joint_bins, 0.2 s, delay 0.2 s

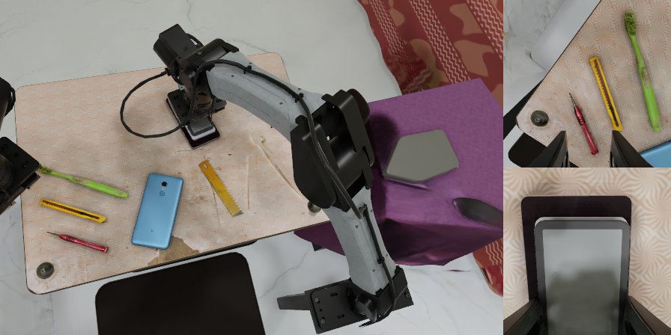R joints 29 137 115 -53 4 14, 461 -67 33, 25 5 -97, 26 -97 2, 53. L joints -16 94 81 -73 -7 -56, 299 244 153, 9 10 -99, 65 -76 -1, 29. Camera 62 1 728, 33 -21 -92, -25 -96 14

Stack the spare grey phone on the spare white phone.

128 128 128 128 128 128 169 128 128 128 128 128 128 78
